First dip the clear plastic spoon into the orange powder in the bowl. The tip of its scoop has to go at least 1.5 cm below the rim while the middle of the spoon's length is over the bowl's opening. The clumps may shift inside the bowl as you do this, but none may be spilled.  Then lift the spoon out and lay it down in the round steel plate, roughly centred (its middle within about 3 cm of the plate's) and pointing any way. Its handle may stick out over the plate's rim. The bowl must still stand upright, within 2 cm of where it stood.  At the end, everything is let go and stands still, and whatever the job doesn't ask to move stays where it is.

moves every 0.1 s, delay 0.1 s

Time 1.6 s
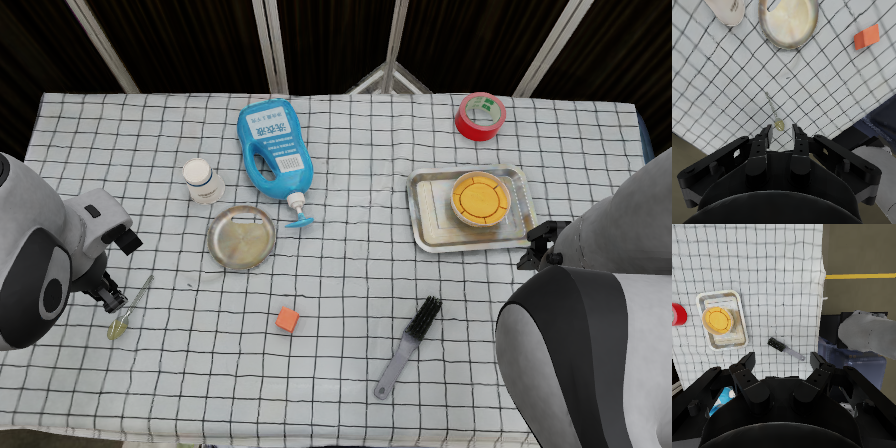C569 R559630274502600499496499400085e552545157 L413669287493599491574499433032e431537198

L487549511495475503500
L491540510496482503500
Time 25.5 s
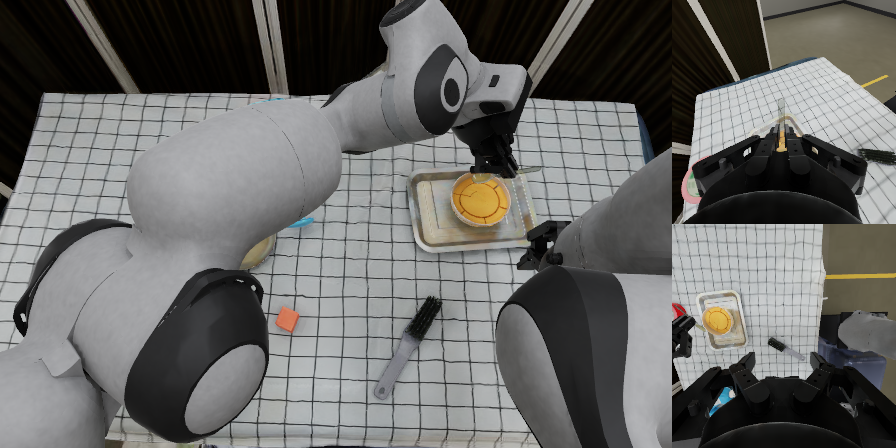C569 R559630274502600499496499400085e552545157 L574659337562574473458503409008e461584263

L439504484502500515492
L438512484503500515492
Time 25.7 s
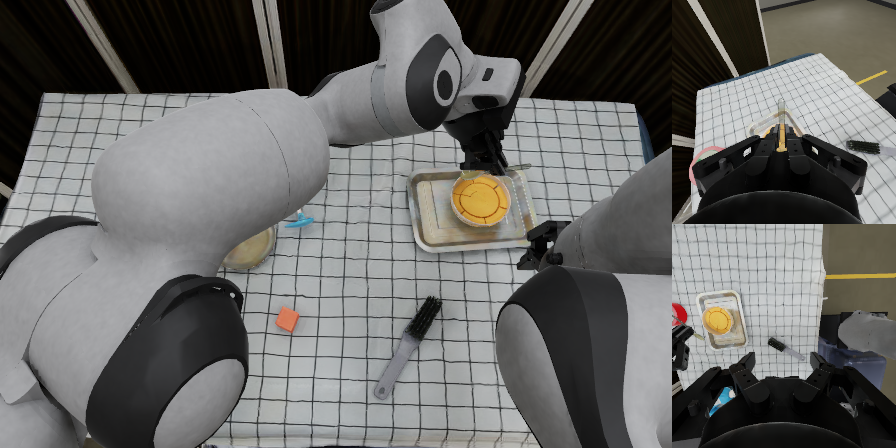C569 R559630274502600499496499400085e552545157 L567656336559577474458502409008e459577261

L453511487503501512492
L455510488504501511492
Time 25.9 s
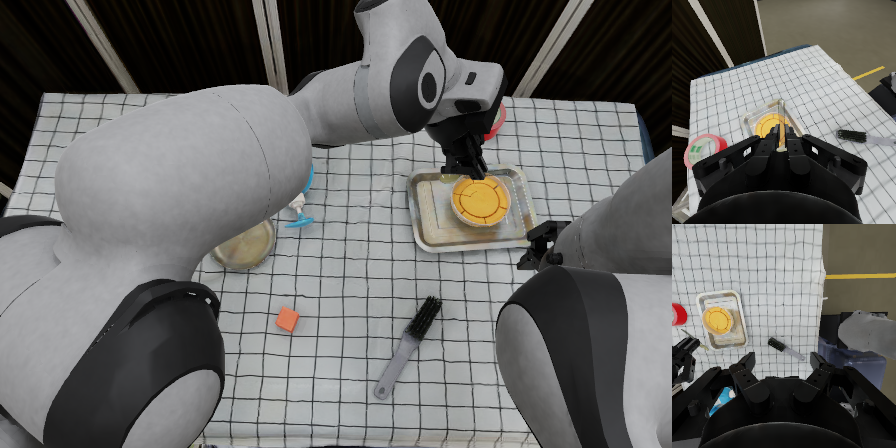C569 R559630274502600499496499400085e552545157 L559658334555580475459500409008e456572259

L455508488505502511492
L450509488506502512492
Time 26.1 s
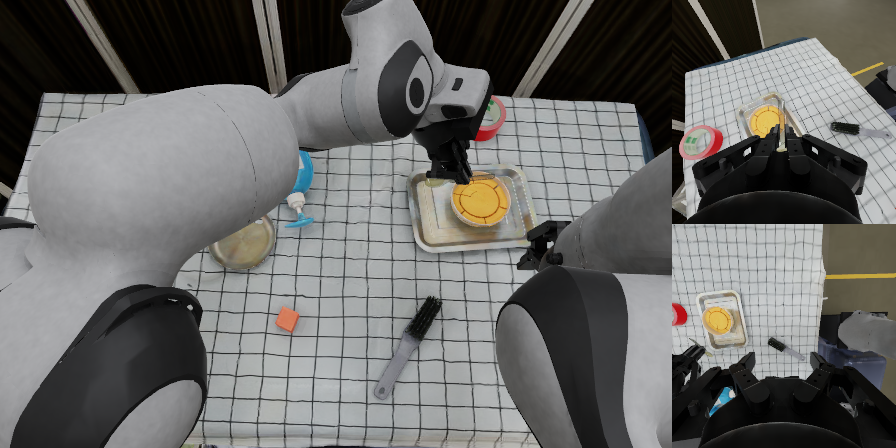C569 R559630274502600499496499400085e552545157 L553659333552582475459499409008e454569257

L458506491505501510492
L456505490505501510492
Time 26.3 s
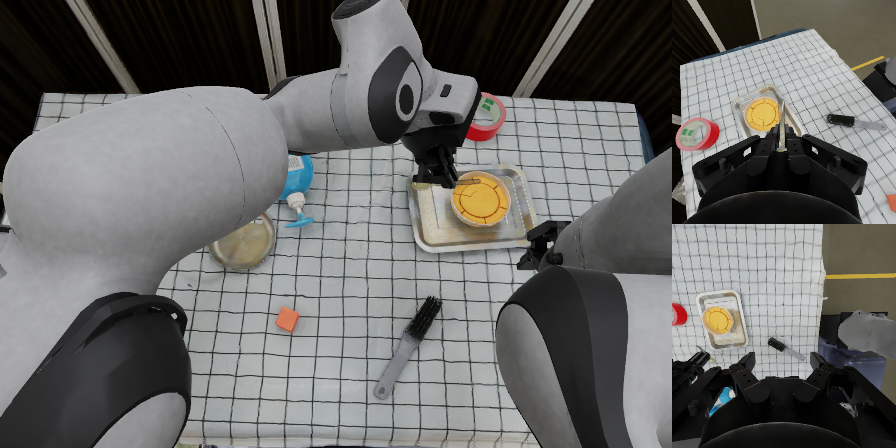C569 R559630274502600499496499400085e552545157 L548661332549584477458499409008e452566255

L453505490506502511492
L449506489506502512492
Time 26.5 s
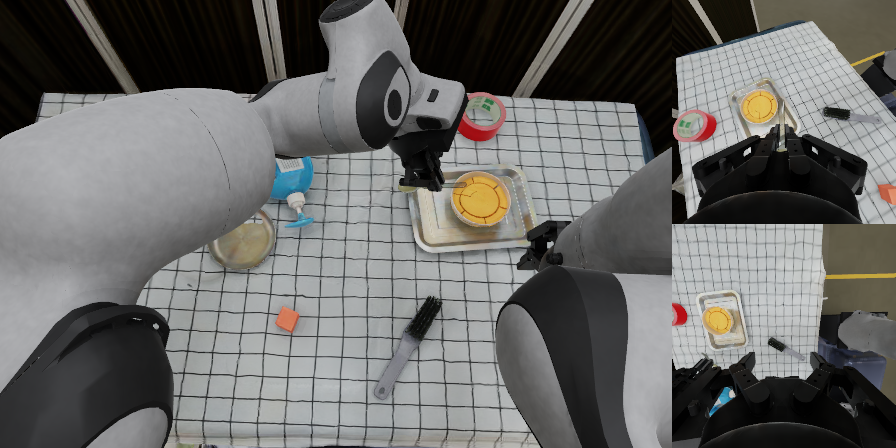C569 R559630274502600499496499400085e552545157 L542661331546586478459499409008e450563253

L459504491505502510492
L457503491505502510492
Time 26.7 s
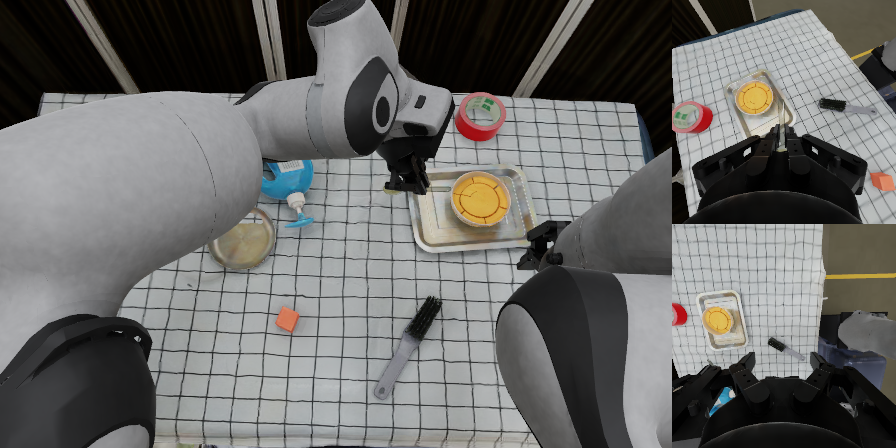C569 R559630274502600499496499400085e552545157 L536663330543588480459499409008e449561251

L455504491506502511492
L450506491506502512492
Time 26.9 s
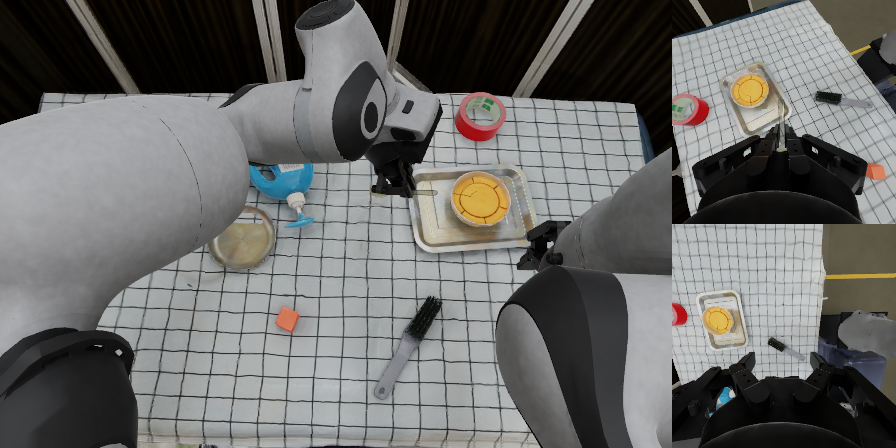C569 R559630274502600499496499400085e552545157 L530663329540590481458499409008e447558249

L460504492505502510492
L458503491505502510492
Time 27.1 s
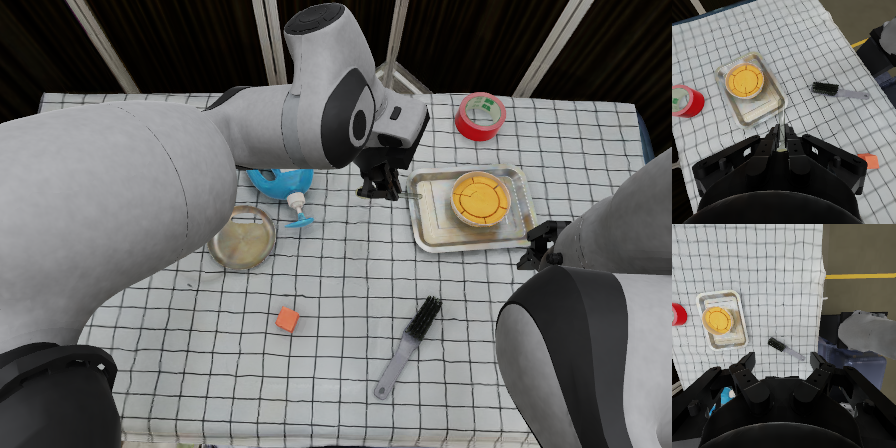C569 R559630274502600499496499400085e552545157 L524664328536592483458499409008e446556246

L456503491506502510492
L451504491506502511492
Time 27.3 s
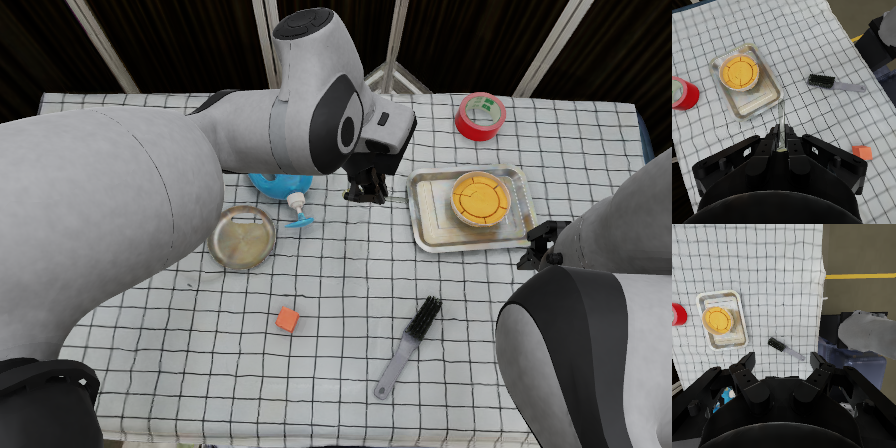C569 R559630274502600499496499400085e552545157 L519665327533593484458499409008e445554244

L460502493505502509492
L458502492505502510492
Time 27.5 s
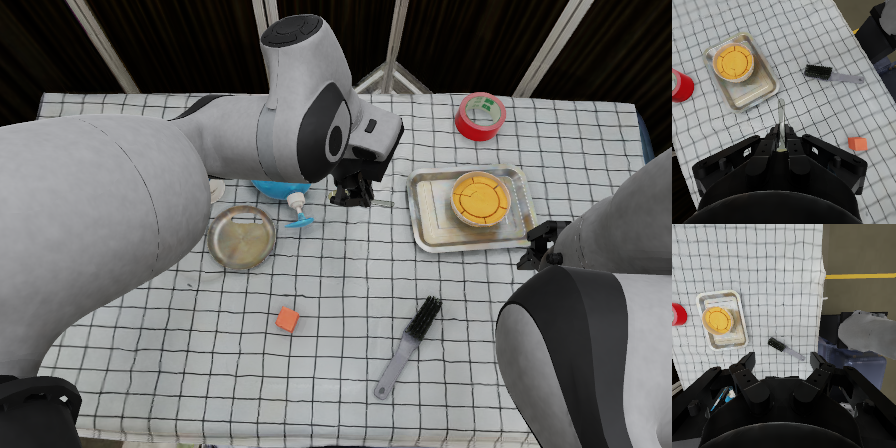C569 R559630274502600499496499400085e552545157 L512666326529594486458499409008e444552242

L457502492505502510492
L452503492506502511492
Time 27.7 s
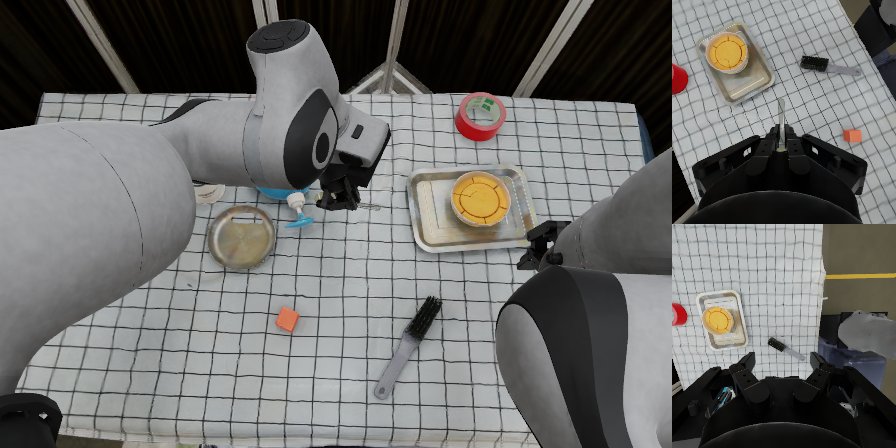C569 R559630274502600499496499400085e552545157 L507667325526596487458499409008e443551240

L462502493505502509492
L459502493505502510492
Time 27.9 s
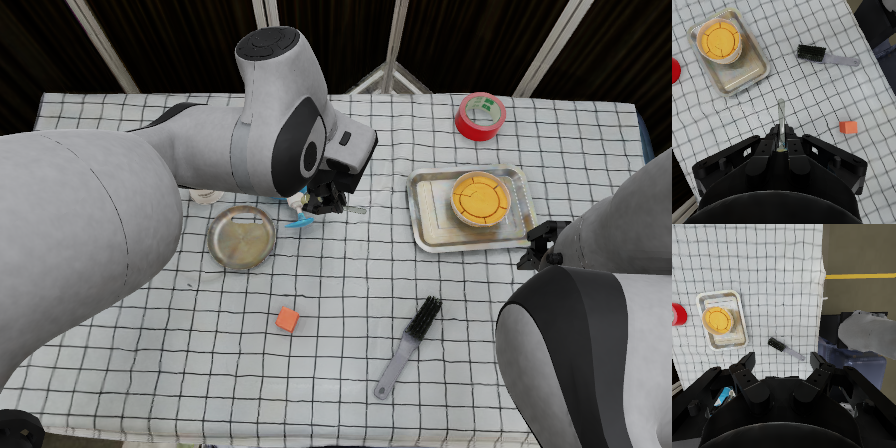C569 R559630274502600499496499400085e552545157 L501668324523597489459499409008e442549238

L457502493505502510492
L452502493506502511492
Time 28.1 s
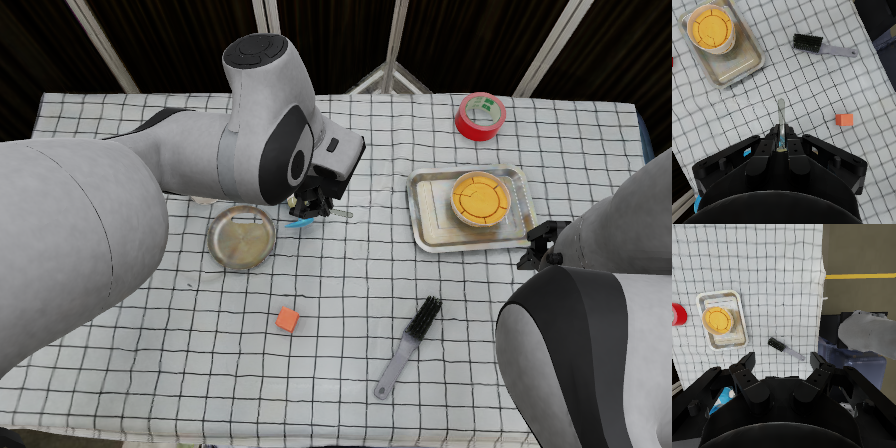C569 R559630274502600499496499400085e552545157 L495669323520598490458499409008e441548236

L462501494505502509492
L460502493505502510492
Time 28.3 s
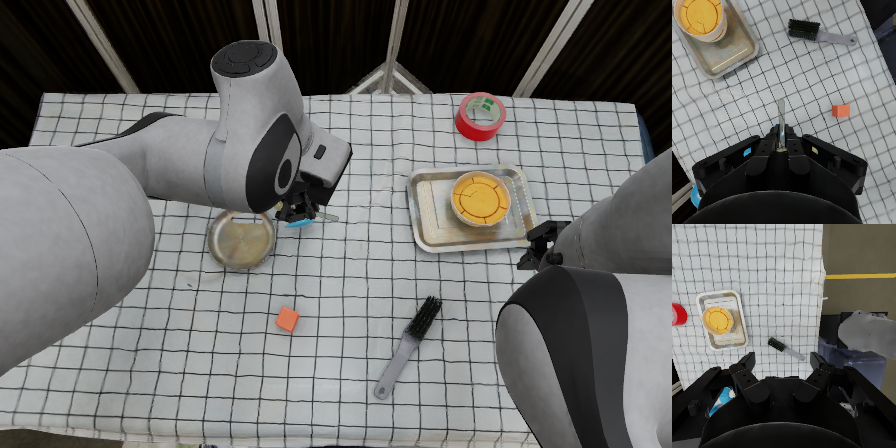C569 R559630274502600499496499400085e552545157 L489670323516598492458499409008e440547234

L459503493505502510492
L454505493506502511492
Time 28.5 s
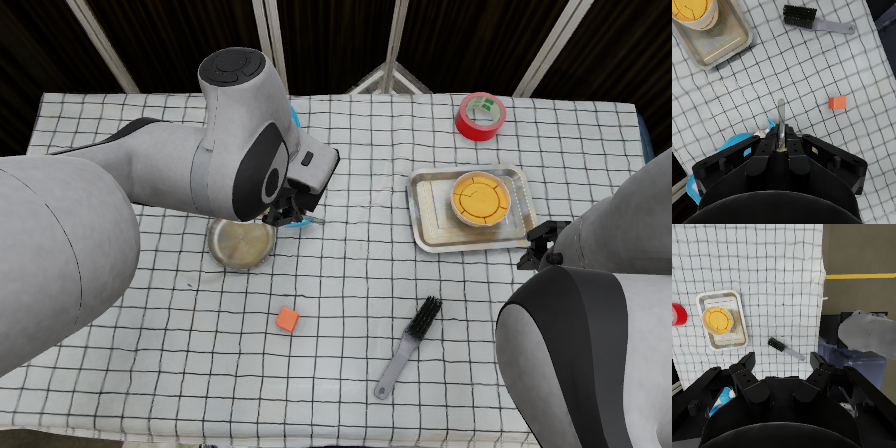C569 R559630274502600499496499400085e552545157 L484671322512599493458499409008e439546232

L463503495505501509492
L464509495505501510492
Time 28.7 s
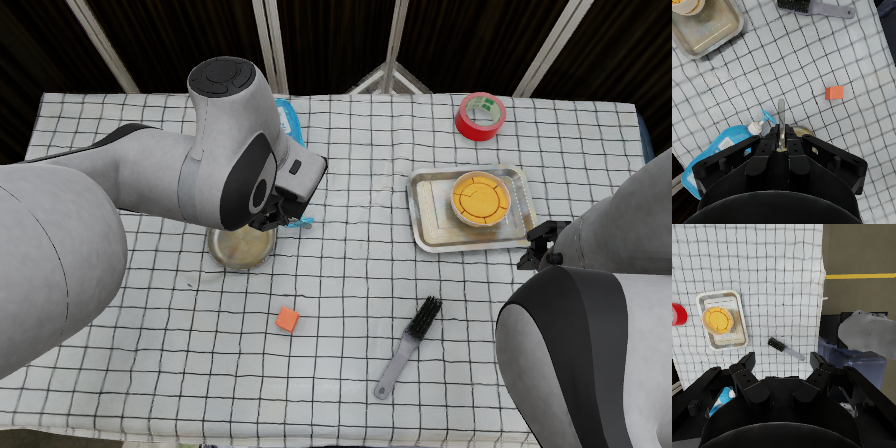C569 R559630274502600499496499400085e552545157 L478673321509600495457499410008e438545231

L465514496505501510492
L463521496505500511492
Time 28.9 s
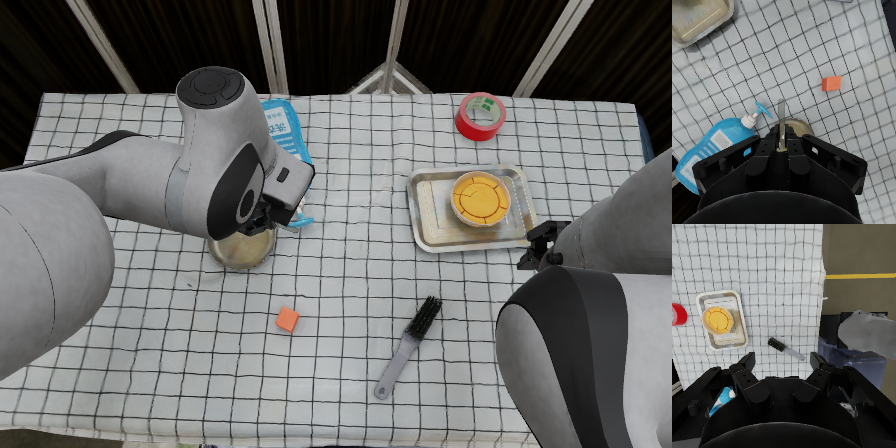C569 R559630274502600499496499400085e552545157 L472674320505600497457499410008e437545230

L472516497504500509492
L477523499504500509492
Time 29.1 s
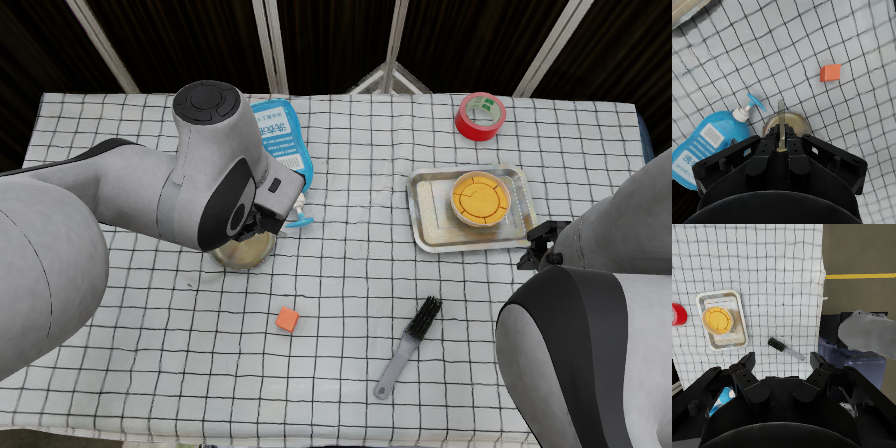C569 R559630274502600499496499400085e552545157 L467678319501600499457499410008e437544230

L483529501505500508492
L486533503505500508492
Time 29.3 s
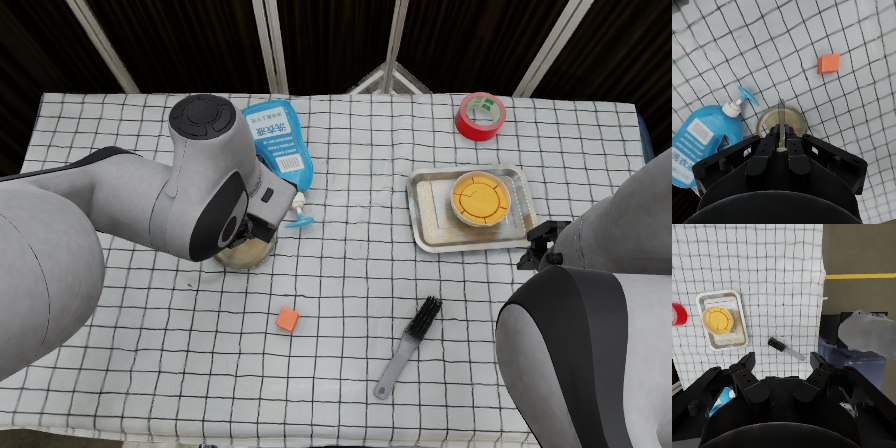C569 R559630274502600499496499400085e552545157 L463680317498600500457499410008e437545230

L491536504503500506492
L496535506502500505492
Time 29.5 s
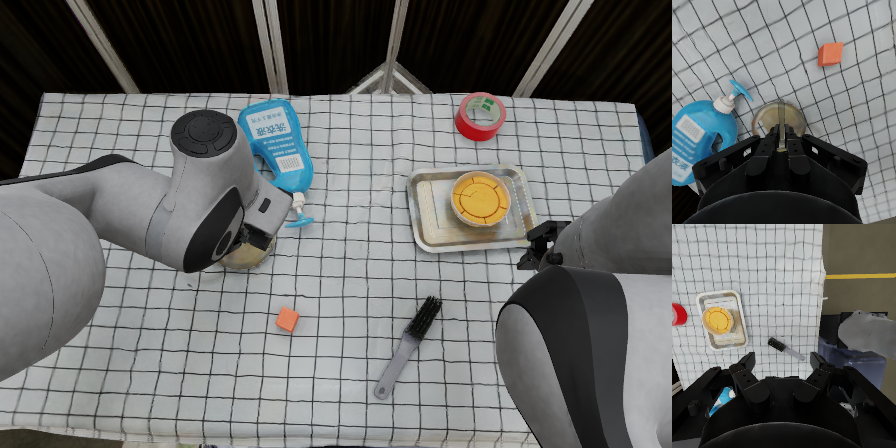C569 R559630274502600499496499400085e552545157 L460684317495600502457500410008e437545232

L500531509502501504492
L502524510502501503492
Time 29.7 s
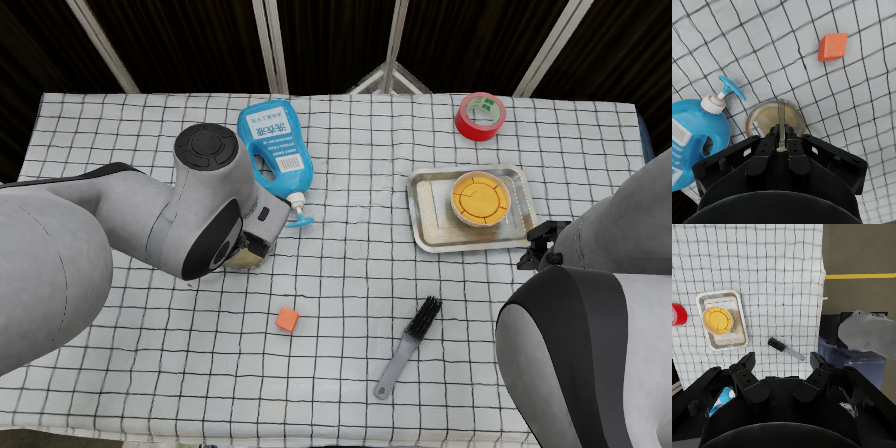C569 R559630274502600499496499400085e552545157 L459689316494600502457499410008e437546234

L503520510501501503492
L503517510
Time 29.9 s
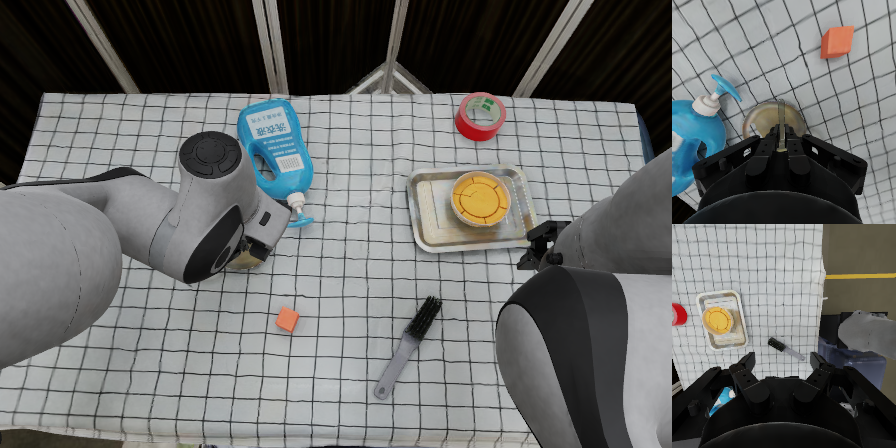C569 R559630274502600499496499400085e552545157 L459692316493600503457499410008e437548236

L503515511502500503492
L504514512502500503492
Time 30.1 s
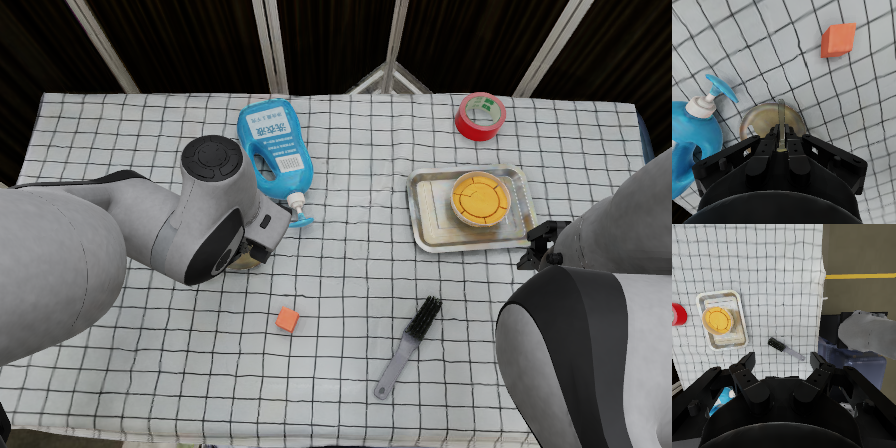C569 R559630274502600499496499400085e552545157 L459693315493600502457499410008e438548237

L504515512
L504516512
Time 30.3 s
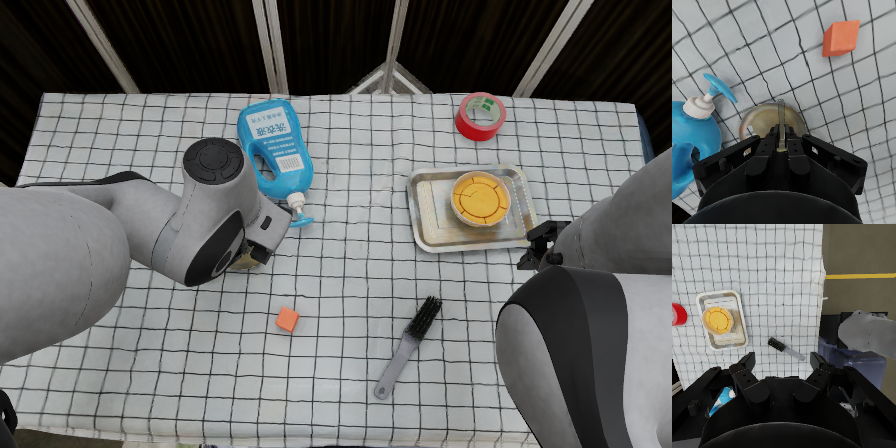C569 R559630274502600499496499400085e552545157 L459695315493600503457499410008e438549238

L504515513
L503513513
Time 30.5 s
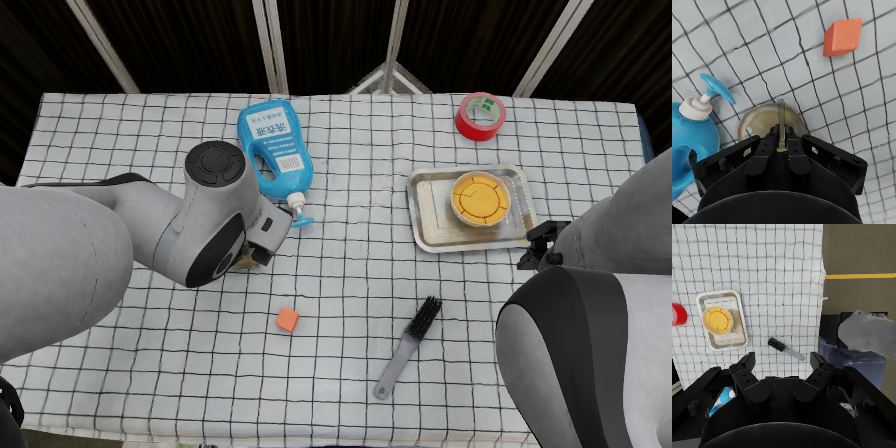C569 R559630274502600499496499400085e552545157 L459696315493600503457499410008e438549239

L503510513
L504508514
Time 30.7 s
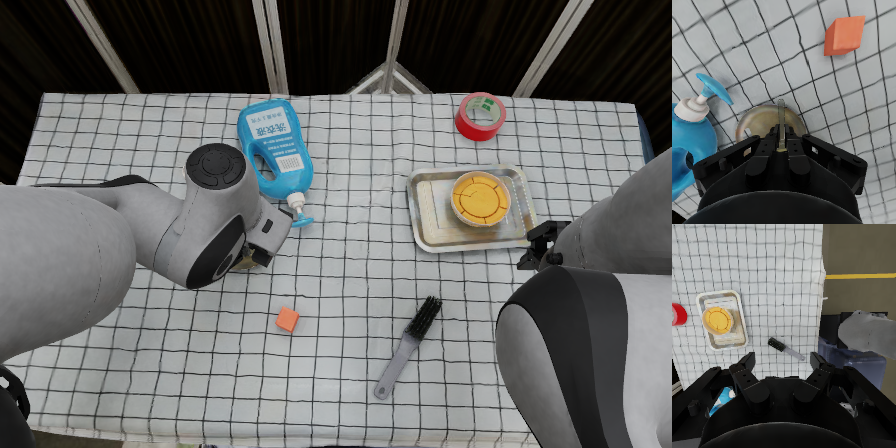C569 R559630274502600499496499400085e552545157 L459697315493600502457499410008e438550240

L504506514
L504506514
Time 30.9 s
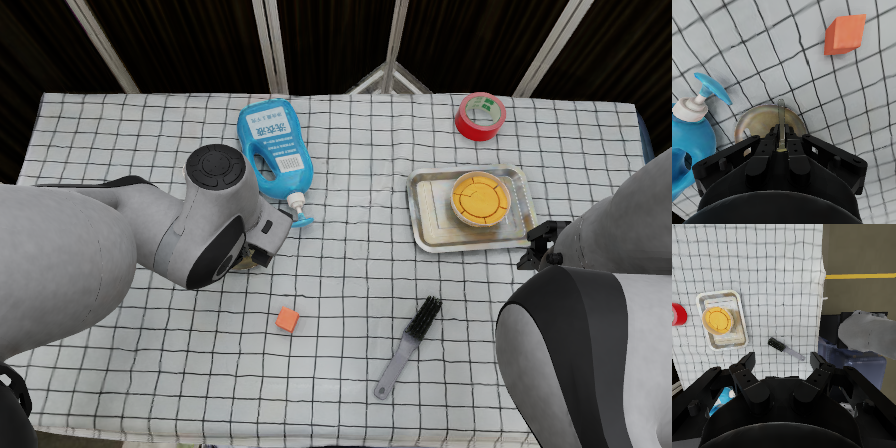C569 R559630274502600499496499400085e552545157 L459697315493600502457499410008e438550240

L504506514
L504506513
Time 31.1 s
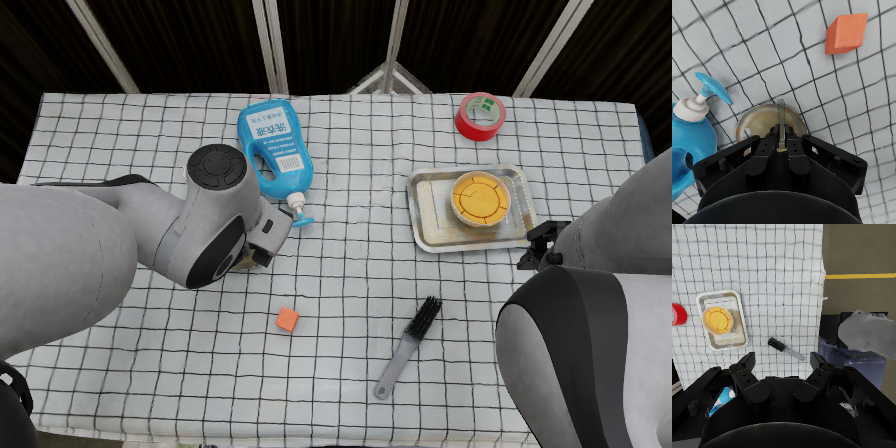C569 R559630274502600499496499400085e552545157 L459697316492600503457499410008e439550240

L503506509
L502504505
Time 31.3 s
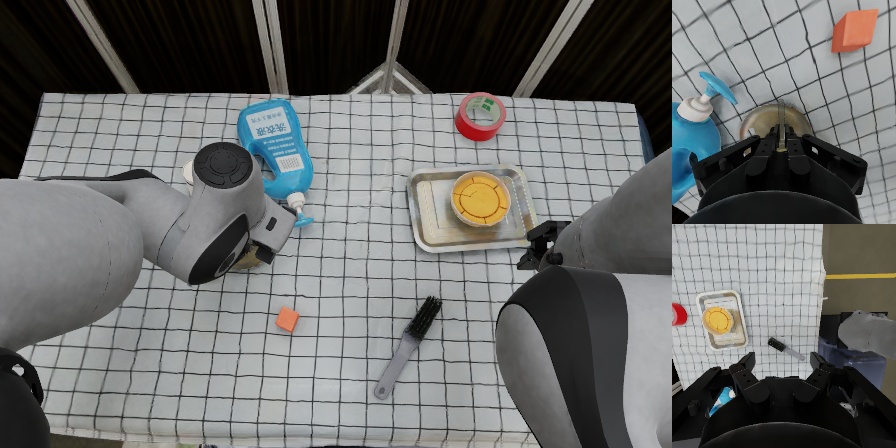C569 R559630274502600499496499400085e552545157 L460698317491600504457500410008e439551242

L500502502
hold
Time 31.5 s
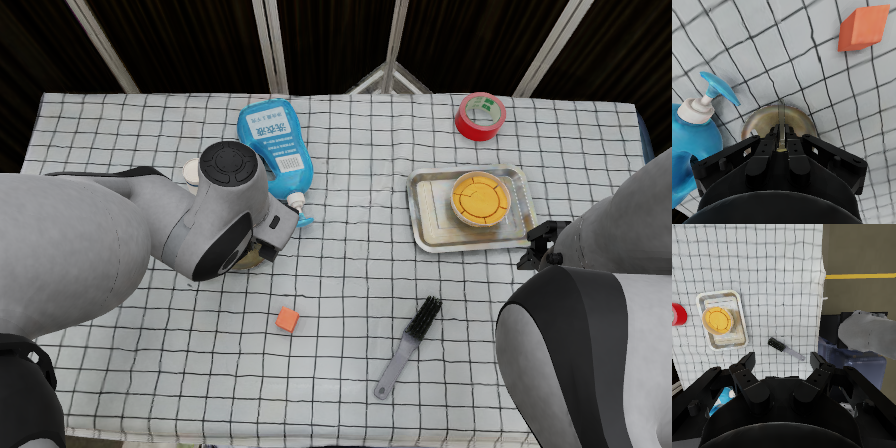C569 R559630274502600499496499400085e552545157 L460699318491599504457500410008e440552243

L498497499
L499496498
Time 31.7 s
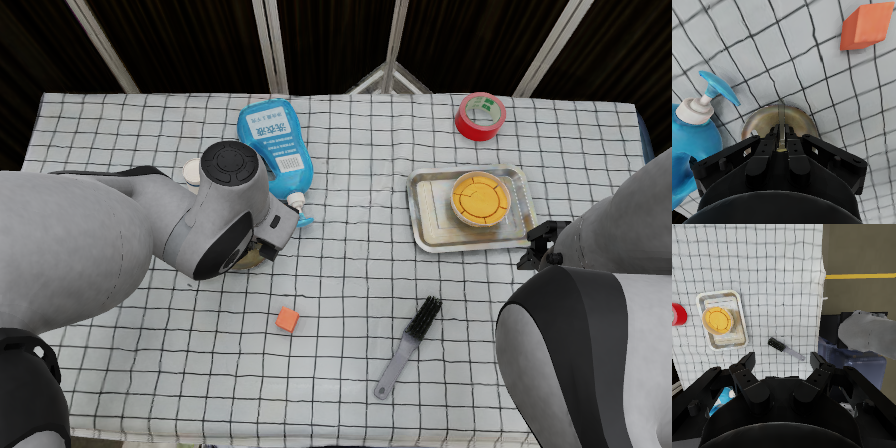C569 R559630274502600499496499400085e552545157 L460700319491599504457499410008e440553244

L499496498
L499496498
L499496498
L499496498
L499496498
L499496498
L499497497
L499498497
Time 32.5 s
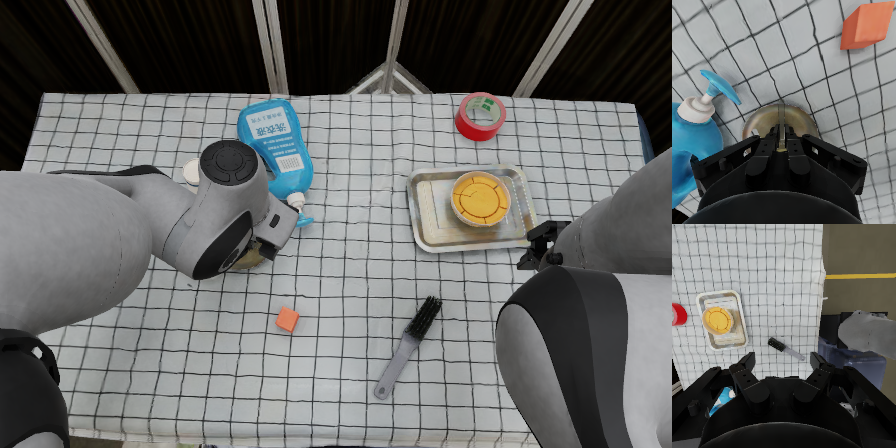C569 R559630274502600499496499400085e552545157 L460699319491599504457500410008e440552243

L499499496
L499500495
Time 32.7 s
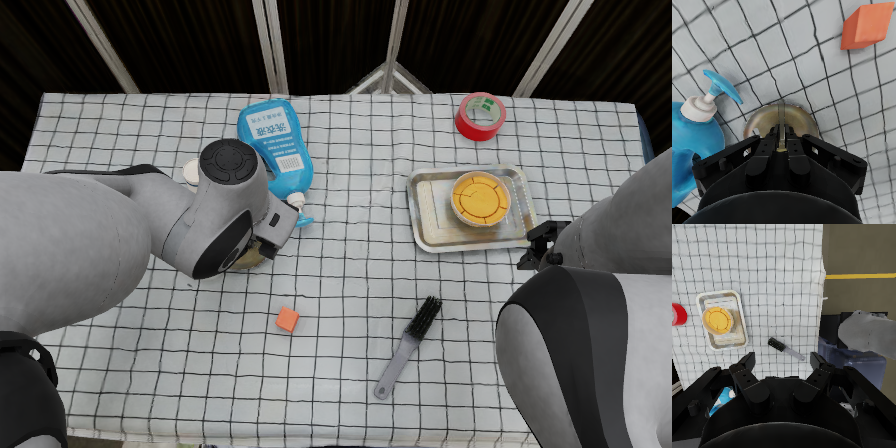C569 R559630274502600499496499400085e552545157 L460699319491599505457500410008e440552243

L499500496
L499500497
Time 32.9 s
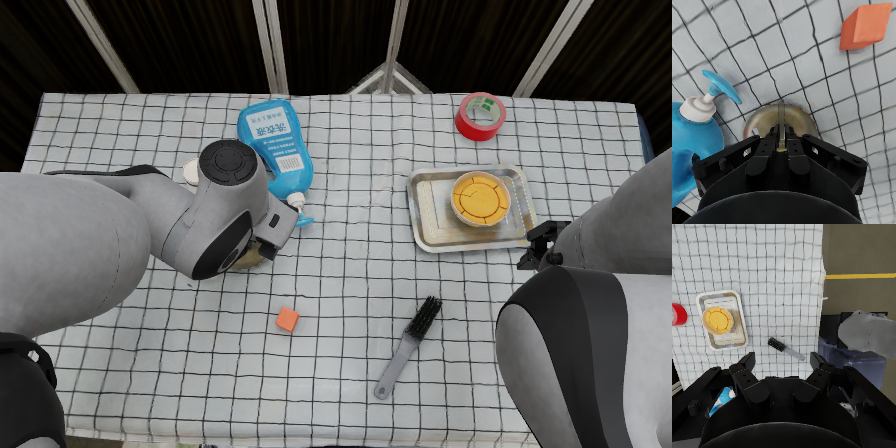C569 R559630274502600499496499400085e552545157 L460699319491599504457500410008e440552243

hold
hold
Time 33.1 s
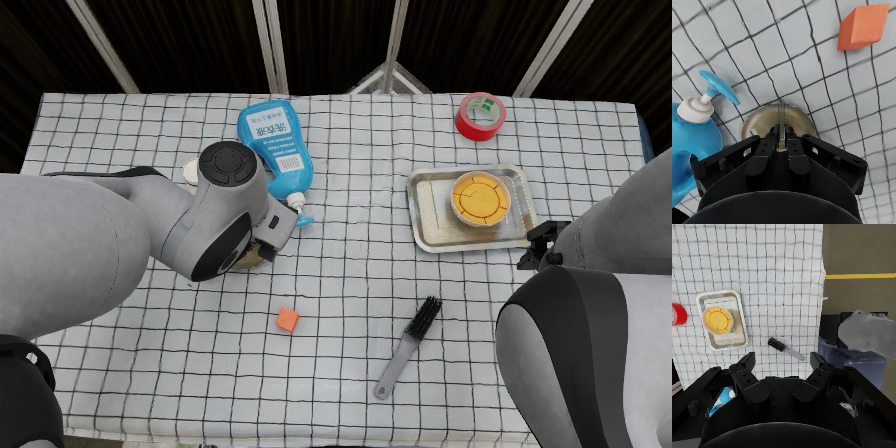C569 R559630274502600499496499400085e552545157 L460699318491599504457500410008e440552243

hold
hold
L500500500500500499535
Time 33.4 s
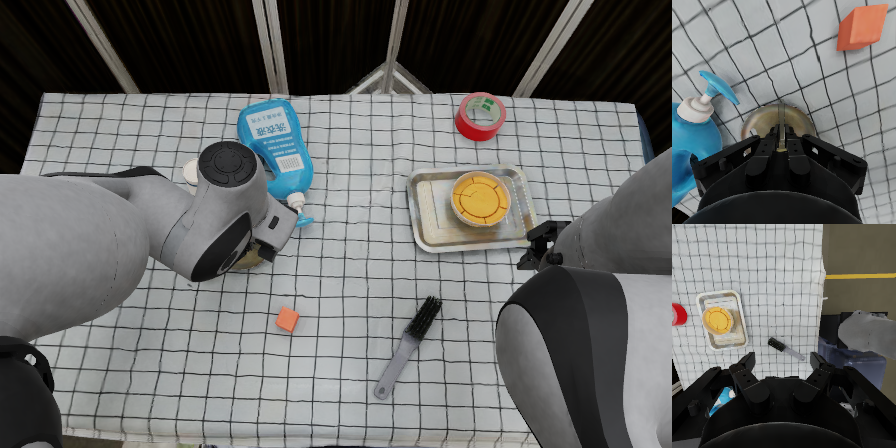C569 R559630274502600499496499400085e552545157 L460699318491599504457500410008e440552243

L500499500500500499535
L500499500500500499535
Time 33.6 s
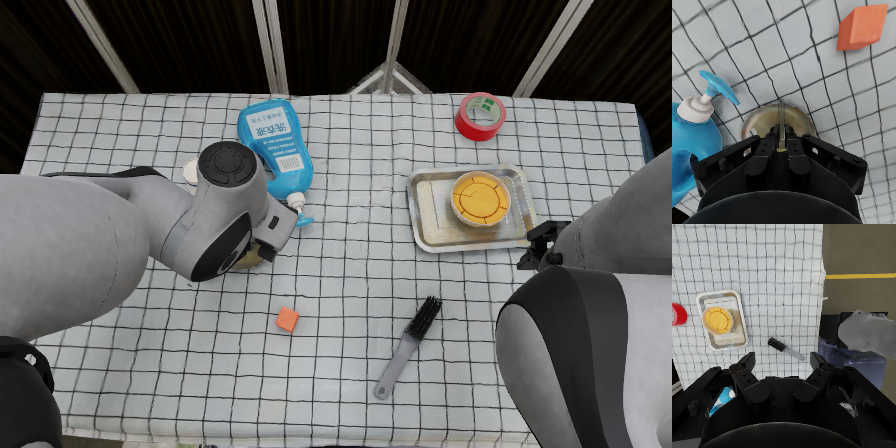C569 R559630274502600499496499400085e552545157 L460699318491599504457500410008e440552243

L501498500500500499524
L501492500500501500512
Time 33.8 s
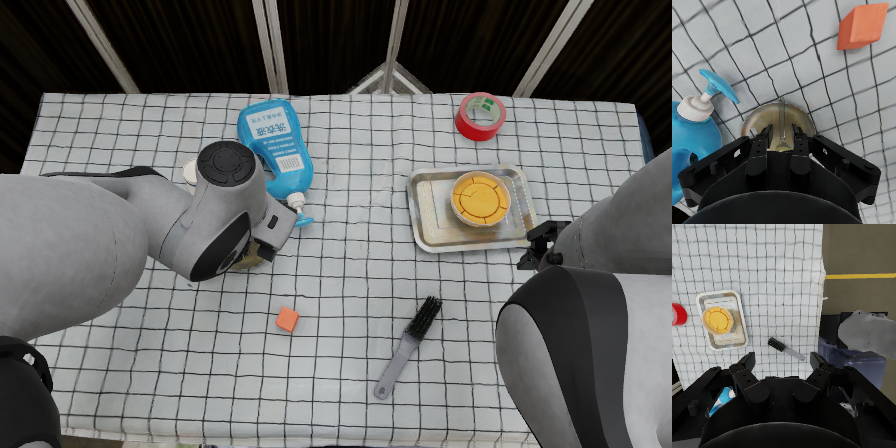C569 R559630274502600499496499400085e552545157 L459699318491599504457500410036e439552243

L502485500
L502468499
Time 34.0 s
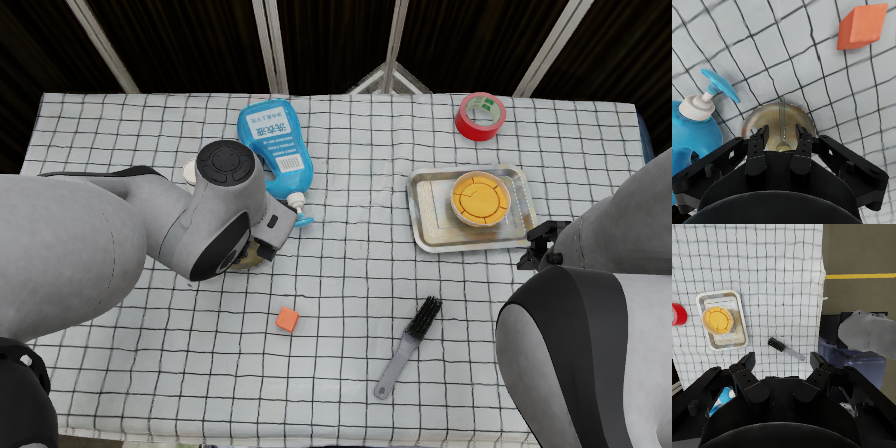C569 R559630274502600499496499400085e552545157 L459698319491599504457500410043e439551242

L501453499
L501439499
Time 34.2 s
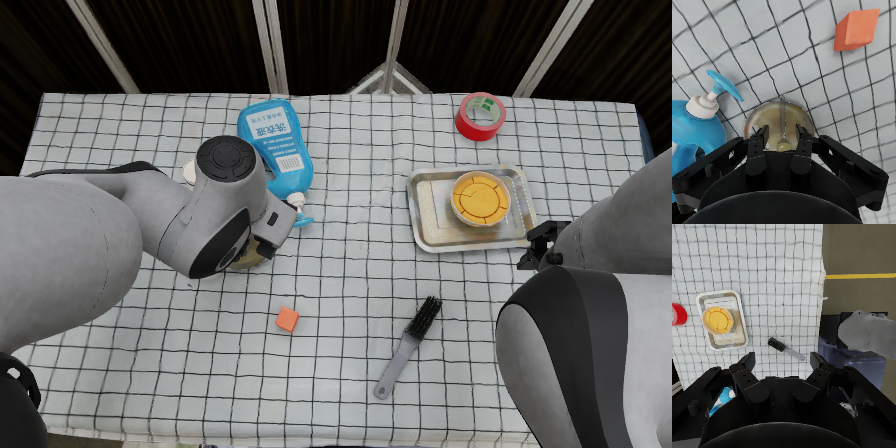C569 R559630274502600499496499400085e552545157 L459694319490599504456499410043e439550240

L502430498
L503434496
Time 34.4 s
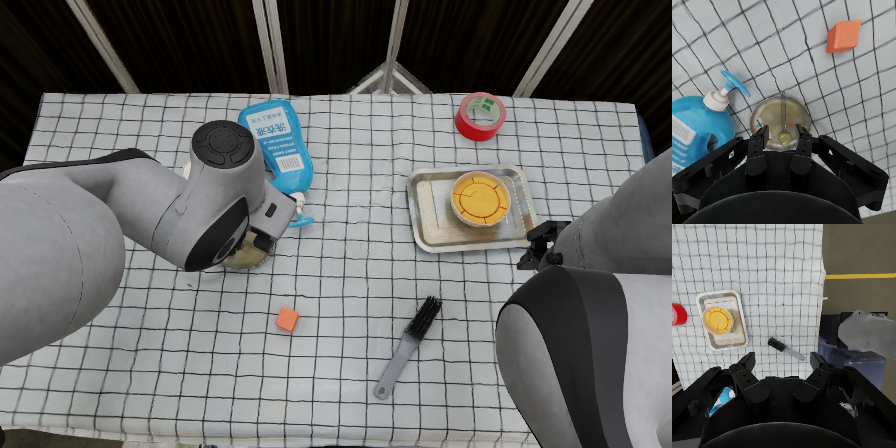C569 R559630274502600499496499400085e552545157 L459686319489599505456499410043e438547234

L504443495499499497500
L505465495499499497500
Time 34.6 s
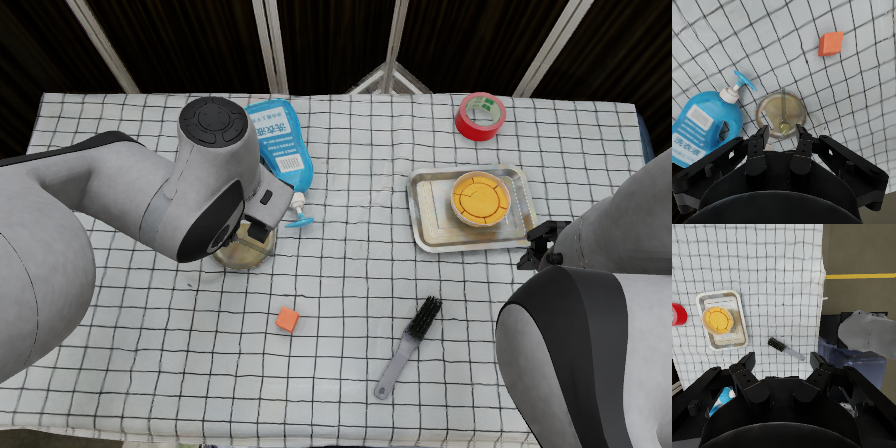C569 R559630274502600499496499400085e552545157 L459675320488599505456499410043e436543227

L506485496499499496500
L506500497498499496500
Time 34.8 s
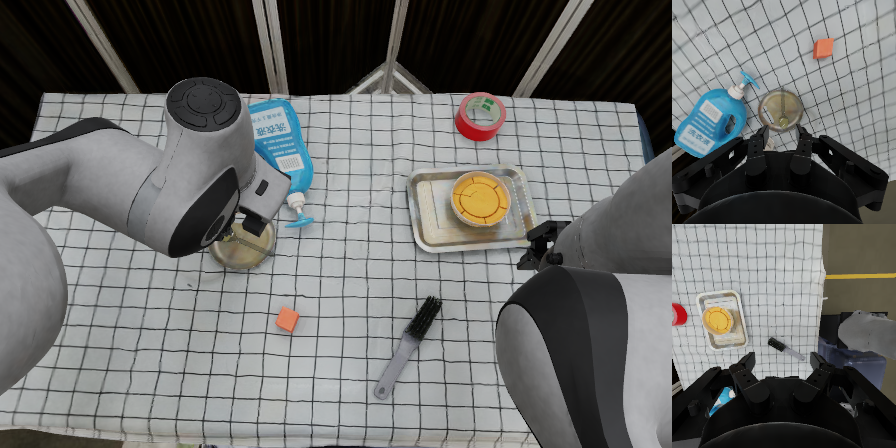C569 R559630274502600499496499400085e552545157 L458668319488599506456500410043e435541222

L507507497498500496500
L507507498498500496500
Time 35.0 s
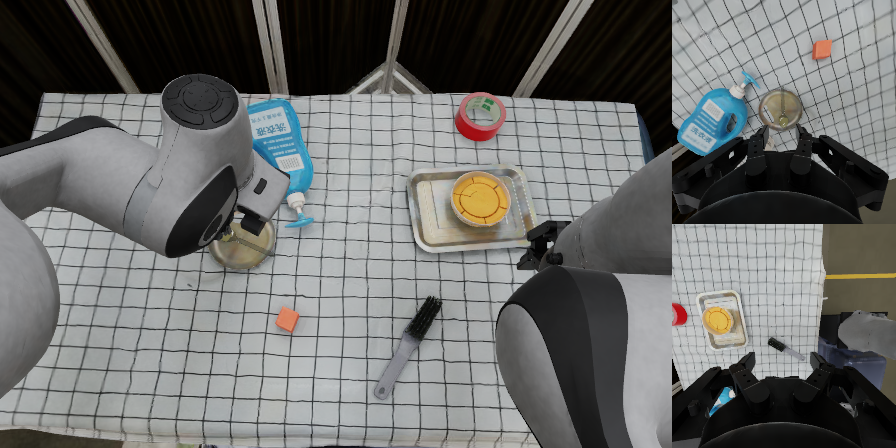C569 R559630274502600499496499400085e552545157 L458667319488599506456500410043e435541221

L507506500498500496500
L506505502499500497500
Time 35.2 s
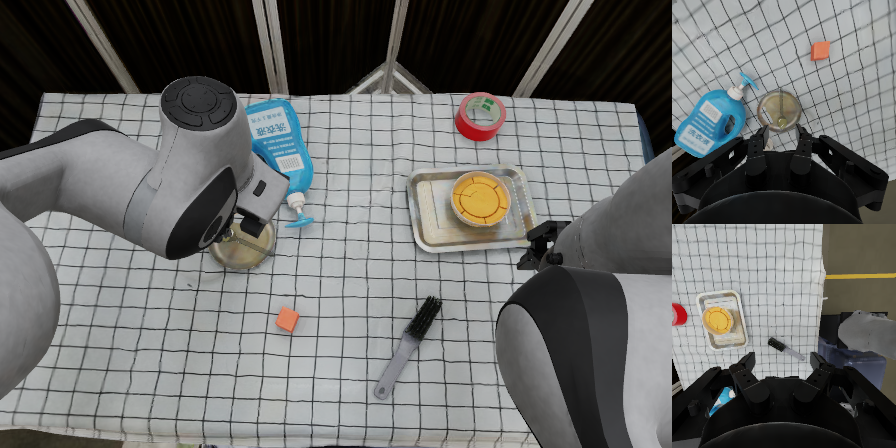C569 R559630274502600499496499400085e552545157 L458668318489599505456499410043e435541221

L504504503
L503504504
